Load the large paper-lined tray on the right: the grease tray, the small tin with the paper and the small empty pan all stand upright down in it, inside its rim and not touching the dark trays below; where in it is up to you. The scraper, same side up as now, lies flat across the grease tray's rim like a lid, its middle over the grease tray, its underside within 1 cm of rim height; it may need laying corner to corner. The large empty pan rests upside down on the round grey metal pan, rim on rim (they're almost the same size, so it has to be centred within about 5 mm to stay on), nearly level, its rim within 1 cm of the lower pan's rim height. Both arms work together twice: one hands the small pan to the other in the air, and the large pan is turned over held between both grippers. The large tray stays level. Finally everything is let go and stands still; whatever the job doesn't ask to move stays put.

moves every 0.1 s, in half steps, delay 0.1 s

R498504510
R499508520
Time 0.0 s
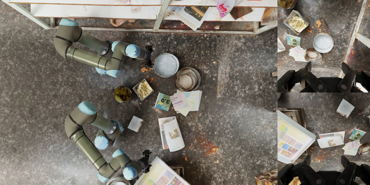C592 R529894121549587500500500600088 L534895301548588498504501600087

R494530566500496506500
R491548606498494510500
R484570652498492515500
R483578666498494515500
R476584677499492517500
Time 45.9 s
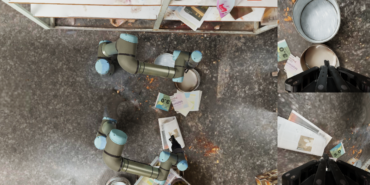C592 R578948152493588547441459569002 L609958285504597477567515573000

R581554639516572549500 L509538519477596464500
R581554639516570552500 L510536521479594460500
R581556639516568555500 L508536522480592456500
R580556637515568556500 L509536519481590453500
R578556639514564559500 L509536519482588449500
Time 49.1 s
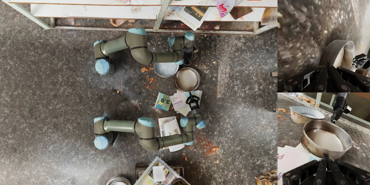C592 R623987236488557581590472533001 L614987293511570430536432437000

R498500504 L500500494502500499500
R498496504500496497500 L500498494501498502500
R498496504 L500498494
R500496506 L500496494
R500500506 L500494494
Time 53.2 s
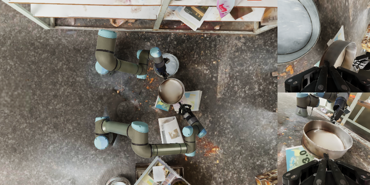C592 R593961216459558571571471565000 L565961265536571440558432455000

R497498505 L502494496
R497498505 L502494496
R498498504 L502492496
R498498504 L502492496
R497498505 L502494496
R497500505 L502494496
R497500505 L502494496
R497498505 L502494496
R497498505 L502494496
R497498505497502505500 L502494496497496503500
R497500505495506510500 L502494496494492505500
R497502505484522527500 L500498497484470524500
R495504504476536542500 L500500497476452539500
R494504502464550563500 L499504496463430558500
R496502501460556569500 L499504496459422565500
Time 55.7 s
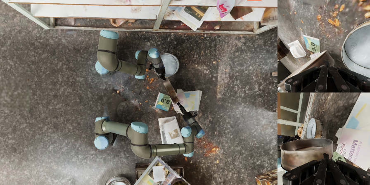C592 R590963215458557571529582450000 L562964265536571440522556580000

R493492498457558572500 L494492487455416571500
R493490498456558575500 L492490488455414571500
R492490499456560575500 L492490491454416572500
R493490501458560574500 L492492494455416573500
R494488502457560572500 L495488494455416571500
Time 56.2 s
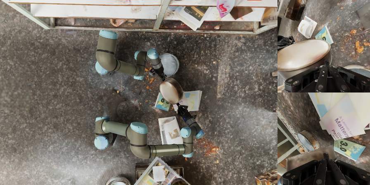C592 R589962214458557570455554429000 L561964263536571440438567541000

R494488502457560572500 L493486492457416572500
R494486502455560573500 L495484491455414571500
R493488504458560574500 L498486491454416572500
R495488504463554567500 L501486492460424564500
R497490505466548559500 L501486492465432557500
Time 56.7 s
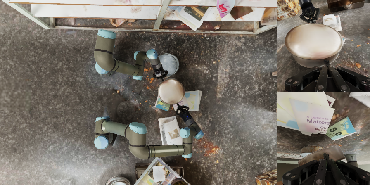C592 R588961213459558570411492454000 L559962263536571440407520468000

R498492504476532539500 L501486492478458535500
R498492504485520526500 L502490493486478517500
R498492504497504508500 L500494494495494504500
R498494507500498500500 L502494496495494504500
R498498507 L502494496
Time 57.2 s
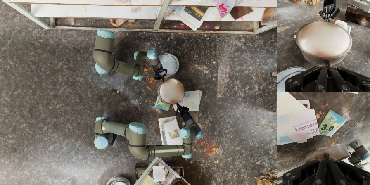C592 R588959213458558570410465475000 L559961262536571440418493443000

R497500505 L502494496
R495498504 L500494494
R495498504 L500494494
R497498505 L500494494
R497498505 L500494494
R497498505 L500494494
R497498505 L500494494
R497498505 L500494494
R497498505 L502494496
R497498505 L502494496
R497498505 L500494494
R497498505 L500494494
R497498508 L500494497
R498498510 L500494500
R496496522 L498494513502502499500
R495498534 L496494522
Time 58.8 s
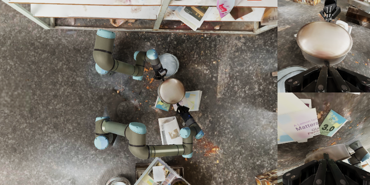C592 R588960214458558570410466474000 L559961263536571440419492442000

R495498552501498502500 L493492541503498500500
R494498563 L494492551
R494498582501494502500 L490492567504496502500
R494498590500494500500 L489494576504496502500
R494500600500492500500 L487492583504494502500
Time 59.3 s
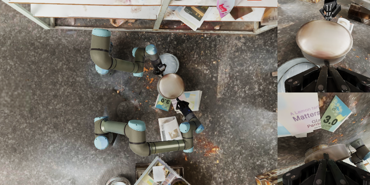C592 R588959227457558569410466472000 L557961275536574443420493440000

R493500599 L488494584504494502500
R493498602500494500500 L488492584504496502500
R492498600500494500500 L488492584504496502500
R493500602500494500500 L488494584504496502500
R492504600501494502500 L488498584504496502500
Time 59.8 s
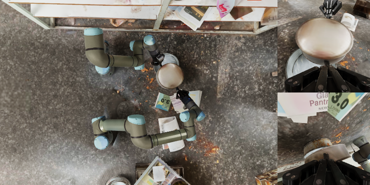C592 R587959248454558567411466468000 L554961295537577448423493436000

R492508594 L490502580504496502500
R491510590 L492506576
R491512574500498500500 L494508561
R491512563 L496508551
R493510543 L498506531
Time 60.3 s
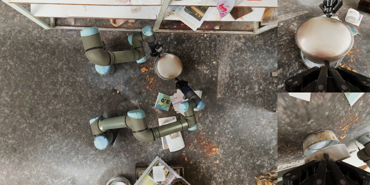C592 R586962267452558566412466466000 L551963312537579451425494434000

R495506534 L500502521
R494502518 L501498507502502499500
R496500511500500503500 L501496502
R495498507501498502500 L503496497
R497498505 L505496496497498500500
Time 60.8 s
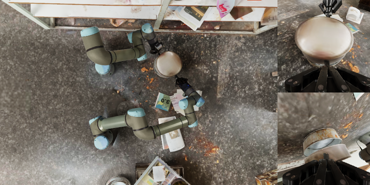C592 R585963271451558566413465466000 L551965317536579451425494434000

R497498505 L505496496
R497498505 L503494495
R497498505 L502494496
R497498505 L502494496
R497498505 L502494496
R497498505 L502496496
R497500505 L502496496
R497500505 L502494496
R497498505 L502494496
R497498505 L502494496
R497498505 L502496496
R497498505 L502496496
R497498505 L502496496
R497502505502500499500 L502496496
R495504504 L502498496503502497500
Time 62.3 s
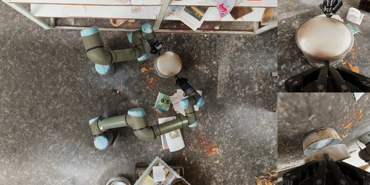C592 R585963272451557566413465465000 L551965317537579451426493434000

R494514505506500498500 L502508496505502496500
R495518504507500496500 L503514495506502495500
R495526504507500496500 L503522495505502496500
R495526504 L502524493
R497518505 L503520495
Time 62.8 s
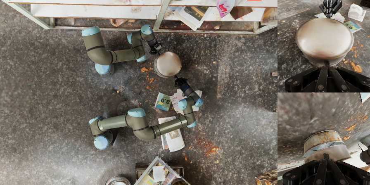C592 R585968271453556568412469465000 L551968317538580454425497434000

R497514505 L503514495
R497510505 L503506495500502497500
R495506504500500503500 L503504495
R495504504 L503500495
R495502504503498500500 L503500495498498501500
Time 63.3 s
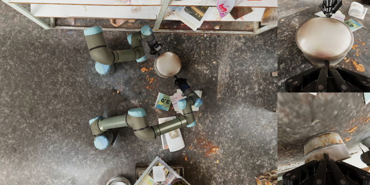C592 R585971271453556568412468465000 L551971317538580454425498434000

R497500505 L502498493
R497500505 L500498494
R498500501 L500496497
R502498499 L497496500
R503498497 L496496501
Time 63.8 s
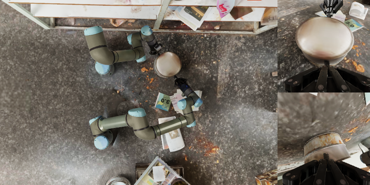C592 R585971271452556568412469463000 L551972317538580454426497433000

R506498495 L495496504
R508498491 L495496507
R511498485 L495494507
R520484474499500498540 L495478507500500497540
R528470465499500498540 L495464507500500497540
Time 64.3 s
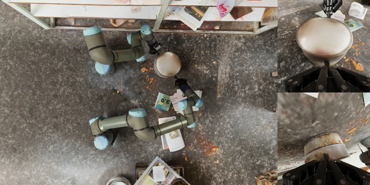C592 R586971270452555568412469463001 L550971318538580454425497433001

R525448468500500500540 L497444505500500500540
R517438477500500500540 L500436503500500500540
R508436491500500500540 L502434499500500500540
R506436495500500497540 L500442500502500499540
R502458499502500499539 L502460499500500500532
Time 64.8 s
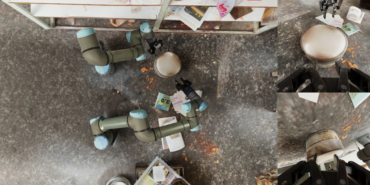C592 R590960265452556568412469463055 L549959319538580454425497433062

R502472499500500500527 L500474500500500500518
R502488499500500500515 L502490499499500498505
R503492497 L500494500
hold
hold
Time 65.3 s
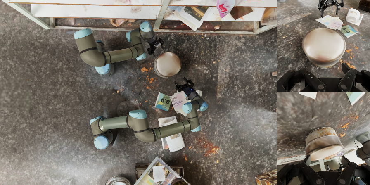C592 R590955265452555568412469463088 L549955319539580454426498433087

hold
hold
hold
hold
hold
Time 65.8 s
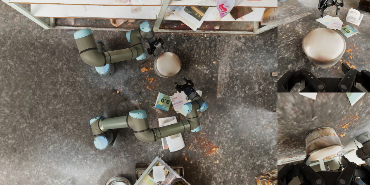C592 R590955265452555568412469463088 L549955319539580454425497433087

hold
hold
hold
hold
hold
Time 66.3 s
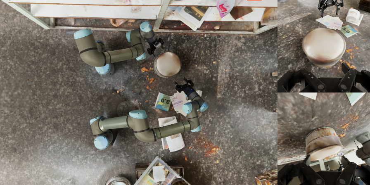C592 R590955265452556568412469463088 L549955319539580454425497433087

hold
hold
hold
hold
hold
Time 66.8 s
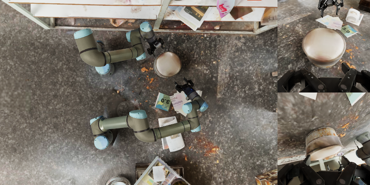C592 R590955265452556568412469463088 L549955319539580454425497433087

done
